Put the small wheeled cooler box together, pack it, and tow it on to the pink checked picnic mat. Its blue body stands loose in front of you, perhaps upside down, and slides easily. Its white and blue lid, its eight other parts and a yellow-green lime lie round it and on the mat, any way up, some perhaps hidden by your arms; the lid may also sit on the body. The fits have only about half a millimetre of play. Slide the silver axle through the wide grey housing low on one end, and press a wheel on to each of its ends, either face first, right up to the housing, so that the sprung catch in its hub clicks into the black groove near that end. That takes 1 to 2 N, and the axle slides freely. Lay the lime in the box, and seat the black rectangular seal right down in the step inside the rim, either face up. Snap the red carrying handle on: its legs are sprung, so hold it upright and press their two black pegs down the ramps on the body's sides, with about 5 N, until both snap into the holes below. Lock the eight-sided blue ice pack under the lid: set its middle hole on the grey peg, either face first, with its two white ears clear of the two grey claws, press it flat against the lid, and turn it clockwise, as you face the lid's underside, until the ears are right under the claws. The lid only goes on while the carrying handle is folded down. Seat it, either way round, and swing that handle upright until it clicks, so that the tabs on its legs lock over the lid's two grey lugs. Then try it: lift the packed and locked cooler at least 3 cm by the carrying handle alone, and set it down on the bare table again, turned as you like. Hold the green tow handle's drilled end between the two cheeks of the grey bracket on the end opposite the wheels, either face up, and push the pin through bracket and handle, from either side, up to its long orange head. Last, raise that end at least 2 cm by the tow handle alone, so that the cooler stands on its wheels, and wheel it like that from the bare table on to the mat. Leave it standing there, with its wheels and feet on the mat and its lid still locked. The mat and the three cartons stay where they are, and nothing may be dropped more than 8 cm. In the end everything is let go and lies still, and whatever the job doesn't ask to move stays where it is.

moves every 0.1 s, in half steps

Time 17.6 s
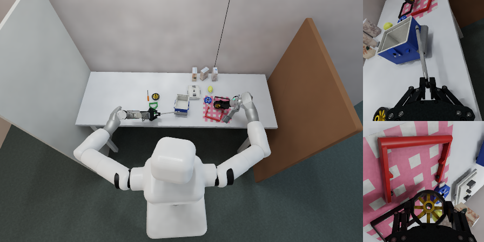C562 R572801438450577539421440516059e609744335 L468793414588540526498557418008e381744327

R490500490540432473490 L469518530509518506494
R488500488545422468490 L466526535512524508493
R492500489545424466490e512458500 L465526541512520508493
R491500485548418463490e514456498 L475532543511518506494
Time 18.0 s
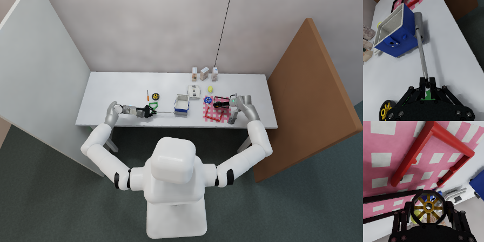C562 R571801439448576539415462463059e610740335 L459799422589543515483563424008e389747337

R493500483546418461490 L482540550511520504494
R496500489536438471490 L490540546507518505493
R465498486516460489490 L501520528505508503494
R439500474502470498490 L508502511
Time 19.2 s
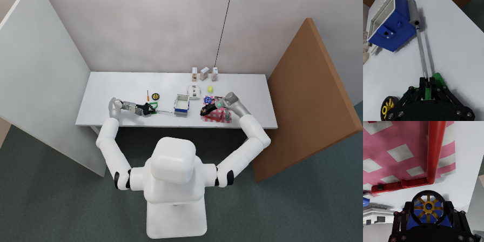C562 R542803425437577510465484408059e604734344 L457805428589545509475565429008e403750347

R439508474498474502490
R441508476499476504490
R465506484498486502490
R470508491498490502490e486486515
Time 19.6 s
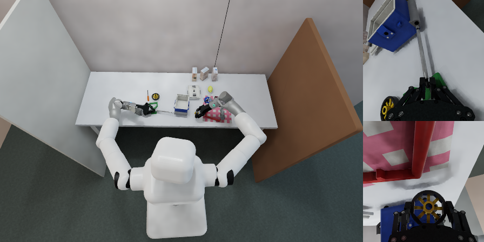C562 R533804422435576501478483404059e600734348 L457805428589545509475565429008e403750347

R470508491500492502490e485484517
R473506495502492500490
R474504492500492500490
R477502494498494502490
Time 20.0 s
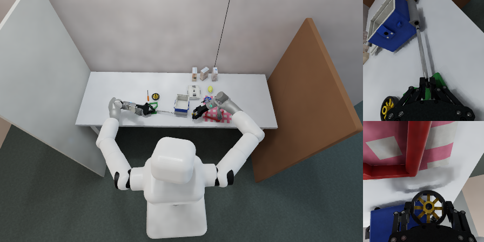C562 R528805421435576498483483403059e598732350 L457805428589545509475565429008e403750347

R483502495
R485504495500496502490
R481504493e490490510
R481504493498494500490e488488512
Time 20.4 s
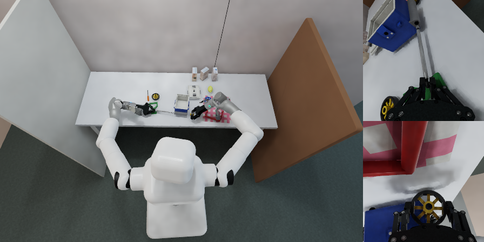C562 R525806420434575497485482403059e597732351 L457805428589545509475565429008e403750347

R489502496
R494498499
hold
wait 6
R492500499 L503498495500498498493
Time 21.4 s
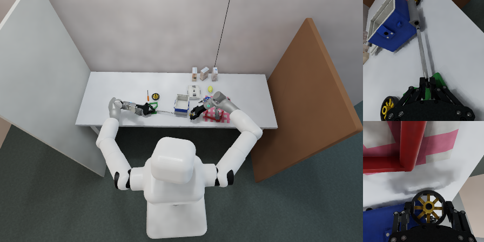C562 R524806420434575495486482403059e595731352 L458805428589544510475566429008e402750347

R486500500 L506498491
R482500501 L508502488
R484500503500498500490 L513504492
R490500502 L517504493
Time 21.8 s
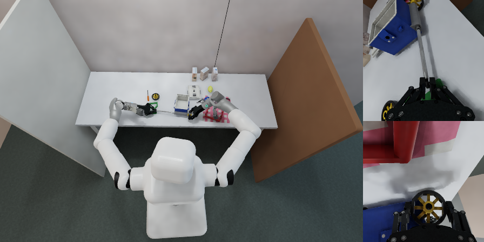C562 R520806420434575494488482402059e594731353 L460804427589544510476566429008e400750346

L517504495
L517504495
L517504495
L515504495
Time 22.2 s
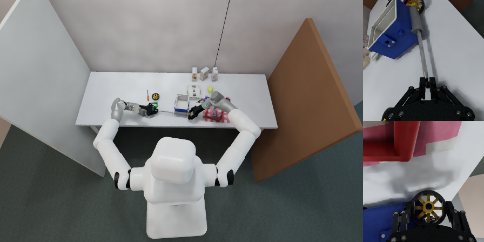C562 R520806420434575494488482402059e593731354 L464804427589544510476566429008e400750345

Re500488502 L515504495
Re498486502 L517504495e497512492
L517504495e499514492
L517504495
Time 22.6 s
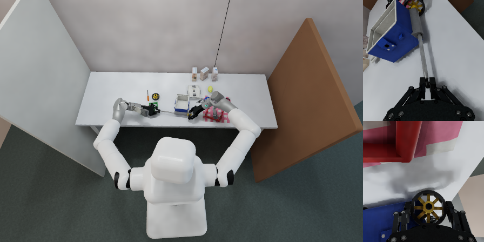C562 R521806420435575494488482402059e593730354 L467804427589544510476566429008e400751345

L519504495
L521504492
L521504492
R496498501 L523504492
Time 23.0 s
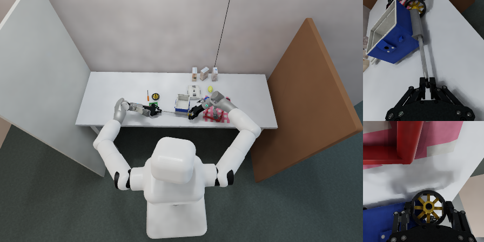C562 R521806420435576495487482402059e593730354 L470804427589544511476566429008e400751345

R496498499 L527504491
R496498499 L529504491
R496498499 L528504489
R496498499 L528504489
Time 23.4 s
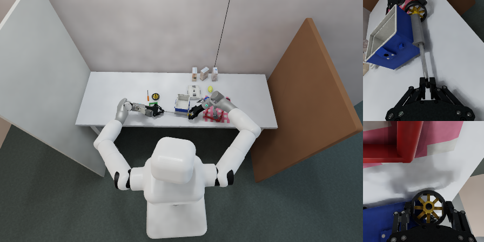C562 R521806420434575495487482402059e593729354 L474804426589544511476566429008e400752345

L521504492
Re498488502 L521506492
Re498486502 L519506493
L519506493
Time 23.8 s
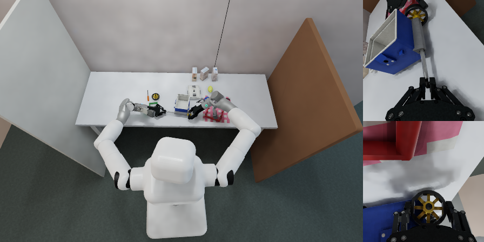C562 R520806420434575494488482402059e593728354 L478804425589544511476566429008e400752345

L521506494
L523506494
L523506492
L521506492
